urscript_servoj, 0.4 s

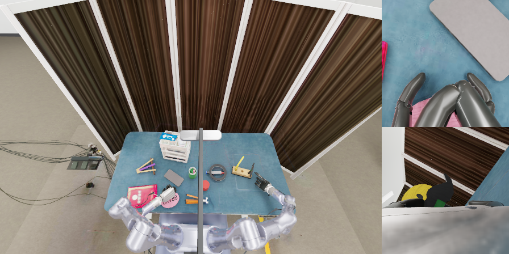R joints 14 -89 58 -25 -19 -46 39, 434 -467 94, 84 44 31, 44 -24 -86, 61, tips -17 89 125, -32 134 145, -31 74 86, -43 74 67, -58 71 57. L joints -31 -101 19 -63 97 75 74, 328 199 12, 49 13 -86, 26 -97 0, 58, tips 24 88 128, 45 132 145, 34 77 77, 47 83 63, 62 81 51. Camera -63 18 1289, 62 2 -79, 3 -100 0
servoj([0.2437, -1.5551, 1.0163, -0.4347, -0.3355, -0.8053, 0.6724]) # right
rq_move(93) # right
set_thumb([-0.017, 0.089, 0.125]) # right
set_index([-0.032, 0.134, 0.145]) # right
set_middle([-0.031, 0.074, 0.086]) # right
set_ring([-0.043, 0.074, 0.067]) # right
set_little([-0.058, 0.071, 0.057]) # right
servoj([-0.5486, -1.7593, 0.3260, -1.1008, 1.6851, 1.3075, 1.2918]) # left
rq_move(97) # left
set_thumb([0.024, 0.088, 0.128]) # left
set_index([0.045, 0.132, 0.145]) # left
set_middle([0.034, 0.077, 0.077]) # left
set_ring([0.047, 0.083, 0.063]) # left
set_little([0.062, 0.081, 0.051]) # left

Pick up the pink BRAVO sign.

rq_move(78) # right
servoj([-0.5442, -1.7664, 0.3298, -1.0927, 1.6894, 1.3108, 1.2881]) # left
rq_move(81) # left
set_thumb([0.024, 0.088, 0.127]) # left
